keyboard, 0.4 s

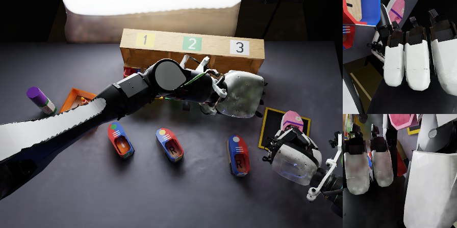R 312 665 227, 16 85 51, 96 -1 -29, 38, tips 39 103 69, 43 40 74, 22 73 5, 37 71 -9, 48 71 -25. L 133 581 298, -1 100 -10, 99 0 -11, 37, tips 44 -103 71, 44 -39 74, 22 -72 11, 34 -72 -3, 47 -70 -18. Camera 726, 0 92 40, 100 0 0

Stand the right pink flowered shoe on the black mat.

R> f1 x18 L> x18
